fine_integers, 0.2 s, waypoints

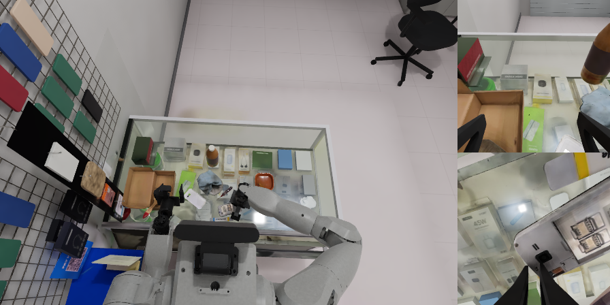R 416 -85 21, 0 1 -100, 29 96 1, 11. L 449 250 147, 93 0 -36, 1 -100 1, 89. Camera 57 -16 1336, 44 0 -90, 5 -100 2
41639,-8480,2149,-4536,-31079,-82,1111,44874,25044,14715,25840,143,17796,8890

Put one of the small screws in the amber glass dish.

41486,-8370,1916,-4447,-31073,-101,1171,44874,25044,14715,25837,139,17794,8890
